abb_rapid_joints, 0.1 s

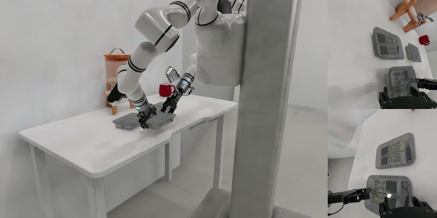R joints 35 98 -161 -95 30 22 85, 231 62 69, 17 69 -70, 13 -72 -68, 62. L joints 2 -74 130 83 -124 -42 34, 227 192 73, 24 -69 -68, -10 -71 69, 62. Camera -394 1014 425, 53 -80 -28, -83 -56 0
T_ROB_R: MoveAbsJ [34.8,97.5,-160.8,-95.2,29.6,21.6,85.3], vmax, fine, tool0;
T_ROB_R: g_MoveTo 62.0;
T_ROB_L: MoveAbsJ [2.1,-73.9,129.8,83.0,-123.8,-42.2,34.2], vmax, fine, tool0;
T_ROB_L: g_MoveTo 62.0;

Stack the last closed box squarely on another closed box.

T_ROB_R: MoveAbsJ [41.7,94.2,-159.1,-94.1,42.8,19.5,78.9], vmax, fine, tool0;
T_ROB_L: MoveAbsJ [-2.5,-71.8,129.6,83.8,-124.2,-42.4,29.0], vmax, fine, tool0;
